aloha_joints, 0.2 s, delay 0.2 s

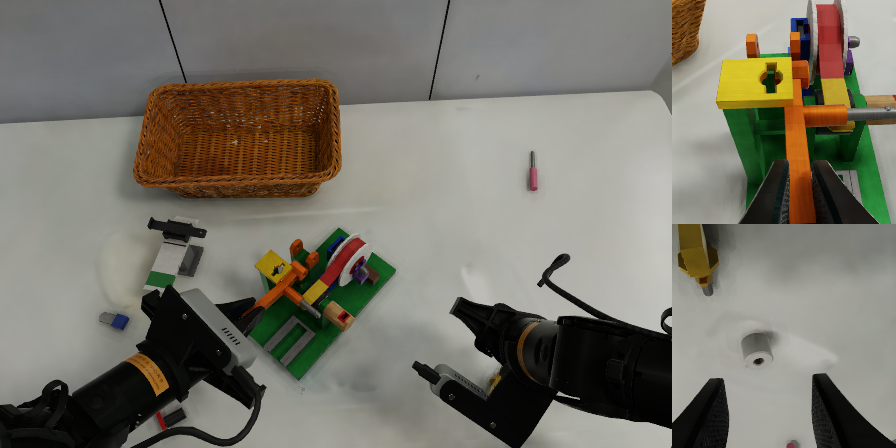R joints 52 69 -25 -32 42 -72, 184 -196 93, 40 -6 -92, 54 82 18, 35. L joints -35 85 -8 12 -44 -5, 232 94 120, 63 -62 -47, -70 -71 -1, 10. Camera -1 15 684, 52 -4 -85, -9 -100 0
[-0.610, 1.477, -0.136, 0.202, -0.765, -0.094, 0.10, 0.908, 1.209, -0.441, -0.560, 0.724, -1.260, 0.36]

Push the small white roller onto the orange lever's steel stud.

[-0.521, 1.494, -0.139, 0.325, -0.797, -0.127, 0.00, 0.905, 1.398, -0.461, -0.763, 0.727, -1.116, 0.36]
